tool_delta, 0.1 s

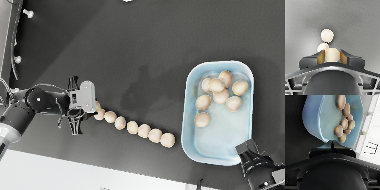R -106 623 49, -31 57 76, -24 -82 52, 0. L -543 609 183, 0 99 14, -4 -14 99, 35. Camera 693, -50 83 26, 86 52 0

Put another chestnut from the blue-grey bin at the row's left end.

R500494500503500500500 L541506515503503514482
